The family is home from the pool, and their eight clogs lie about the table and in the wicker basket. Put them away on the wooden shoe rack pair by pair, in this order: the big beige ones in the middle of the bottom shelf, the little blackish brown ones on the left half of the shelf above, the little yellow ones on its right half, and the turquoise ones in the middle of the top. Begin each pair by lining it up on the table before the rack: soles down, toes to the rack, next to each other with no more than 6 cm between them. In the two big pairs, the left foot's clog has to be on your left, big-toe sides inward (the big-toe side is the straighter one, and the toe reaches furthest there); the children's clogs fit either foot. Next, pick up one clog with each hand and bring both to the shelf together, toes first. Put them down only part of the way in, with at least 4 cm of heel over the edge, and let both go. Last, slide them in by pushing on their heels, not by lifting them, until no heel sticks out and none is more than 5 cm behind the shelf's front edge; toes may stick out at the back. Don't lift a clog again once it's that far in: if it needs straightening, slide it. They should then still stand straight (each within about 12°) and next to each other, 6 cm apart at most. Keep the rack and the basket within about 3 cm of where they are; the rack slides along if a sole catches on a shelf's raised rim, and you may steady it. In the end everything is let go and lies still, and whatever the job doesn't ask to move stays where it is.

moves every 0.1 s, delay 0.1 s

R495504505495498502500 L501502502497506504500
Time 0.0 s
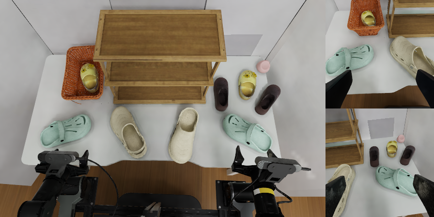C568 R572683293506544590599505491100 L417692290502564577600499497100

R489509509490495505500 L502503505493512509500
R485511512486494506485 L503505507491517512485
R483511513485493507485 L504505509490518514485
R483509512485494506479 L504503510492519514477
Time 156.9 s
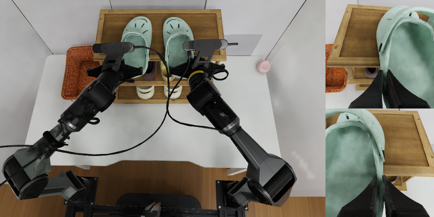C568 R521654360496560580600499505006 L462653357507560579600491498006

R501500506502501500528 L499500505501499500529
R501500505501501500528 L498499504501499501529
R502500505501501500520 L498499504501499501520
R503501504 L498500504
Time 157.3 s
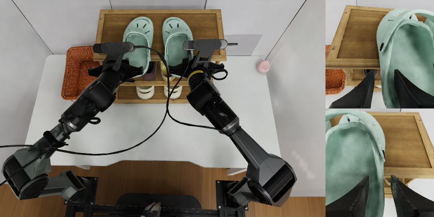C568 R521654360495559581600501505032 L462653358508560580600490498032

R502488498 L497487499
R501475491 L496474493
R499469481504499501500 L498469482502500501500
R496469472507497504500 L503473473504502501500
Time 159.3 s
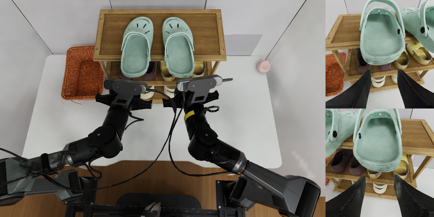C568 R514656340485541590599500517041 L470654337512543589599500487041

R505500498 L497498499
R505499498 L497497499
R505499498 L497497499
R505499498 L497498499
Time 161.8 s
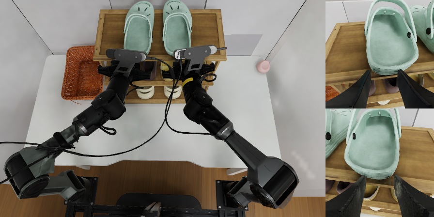C568 R513657365487543589599498516041 L468655362510544589599501489041

R495497513 L506499512
R495496513 L506498512501501499500
R495496510 L506498509
R495497507 L506498506
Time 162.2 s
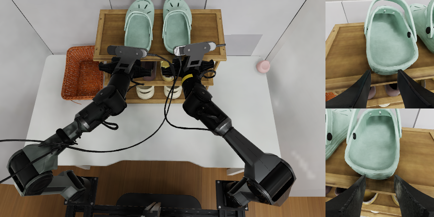C568 R513657367487543589599498516041 L469656365510544589599501489041

R496497506 L505498505
R497497506 L504498505
R497497505 L505498505
R497496505 L505498505
R497497504 L504498503
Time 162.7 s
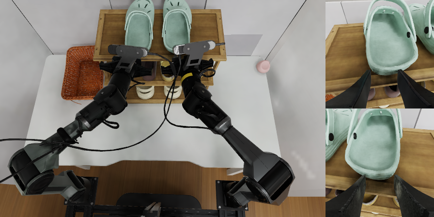C568 R513657369486543589599498516041 L470656366510544589599501488041

R498497502 L502498502
R498498501
hold
hold
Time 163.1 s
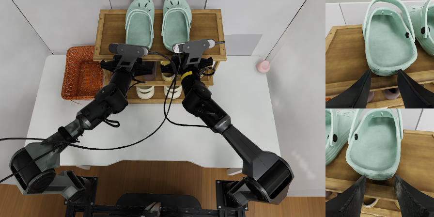C568 R512656369485542589599499517041 L470655366511543589599500488041

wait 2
R504498485 L496498485
R508496471 L493496471
R509497469 L491496470
R511496465500501499539 L489495466500499500538
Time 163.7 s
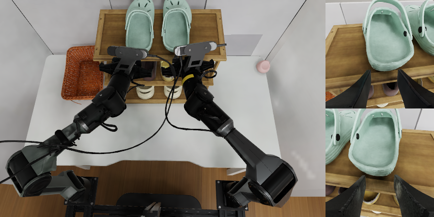C568 R513655365484542589598500518041 L470654362512543589599500487041

R512498466500502499539 L487496467500498500538
R512500467499502499523 L487497467500498501524
R510501477 L490498478500498501505
R510502481 L491499482
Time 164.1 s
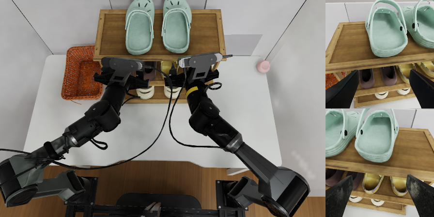C568 R515652355483541590598500518079 L467652352512543589599499487079

R509503482 L491500483
R509503482 L491500482
R508502484 L491499484
R508502486 L492500487
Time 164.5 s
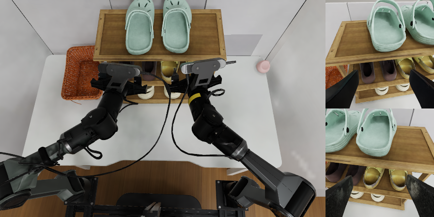C568 R516652350483541590598500518079 L466651347512543589599499487079

R508503488 L492500489
R508503488 L493500489
R508503488 L493500489
R507503489 L493501490
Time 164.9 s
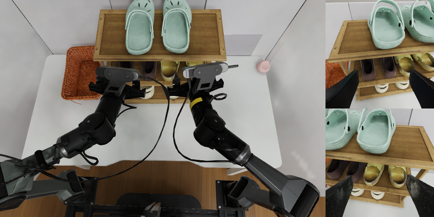C568 R517651347483541590598500518079 L466650344512543589599499487079

R507503492 L493501493
R506504495 L494502495
R506504497 L494502497
R505504497 L494502497
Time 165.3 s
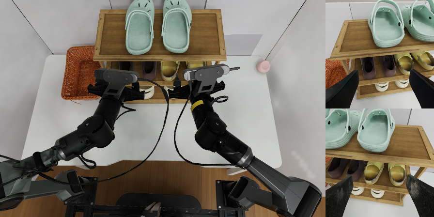C568 R518651345483541590598500518079 L465650343512543589599499487079

R505504497 L495502497
R505504497 L495501498
R504503498 L496501499
R503502499 L497500499
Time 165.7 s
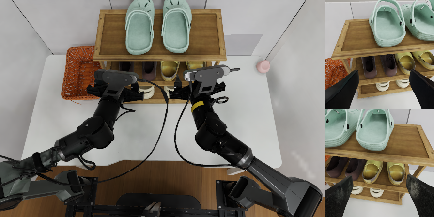C568 R518652345485542590599500517079 L464650342511543590599500488079

hold
hold
hold
hold
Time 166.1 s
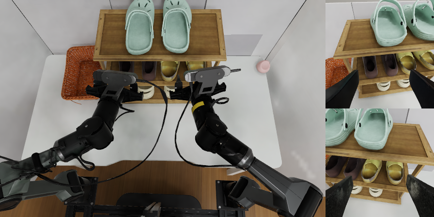C568 R519652345485542590599499517079 L464650342510543590599500488079

hold
hold
hold
hold
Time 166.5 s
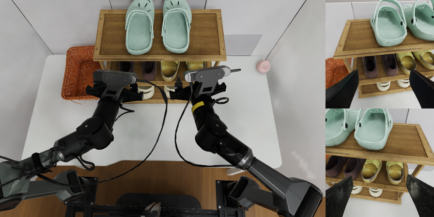C568 R519652345485542590599499517079 L464650342510543590599500488079

hold
hold
hold
hold
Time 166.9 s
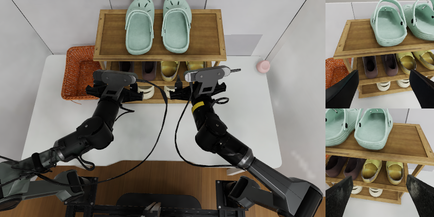C568 R519652345485542590599499517079 L464650342510543590599500488079

hold
hold
hold
hold
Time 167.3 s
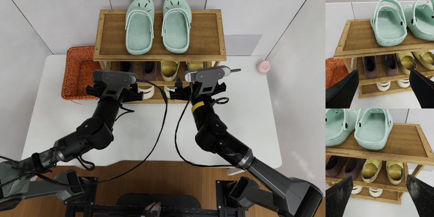C568 R519652345485542590599499517079 L464650342510543590599500488079

done
